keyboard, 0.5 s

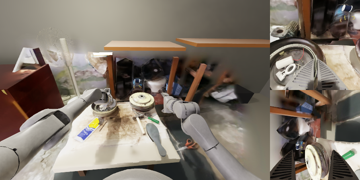R 213 478 656, -6 51 86, 4 86 -50, 119. L -185 601 775, 5 72 70, 100 -8 2, 8. Base. Camera 665, 1 50 87, 100 -1 0

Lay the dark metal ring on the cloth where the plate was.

L> r50 s2 e2 j2 x8
